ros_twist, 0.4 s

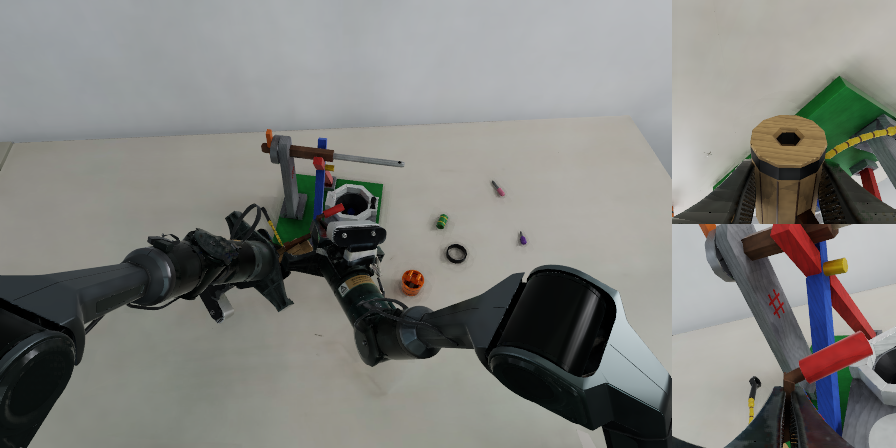R 399 34 116, 91 35 -20, 26 -88 -39, 5. L 366 100 78, 47 -35 -81, 83 48 28, 35. Camera -2 27 714, 56 -3 -83, -5 -100 0

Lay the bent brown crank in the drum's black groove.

right_twist: {linear: {x: 0.000, y: -0.004, z: -0.005}, angular: {x: 0.00, y: 0.00, z: 0.00}}
right_gripper: {position: 0.000}
left_twist: {linear: {x: 0.000, y: 0.000, z: 0.000}, angular: {x: 0.00, y: 0.00, z: 0.00}}
left_gripper: {position: 0.024}
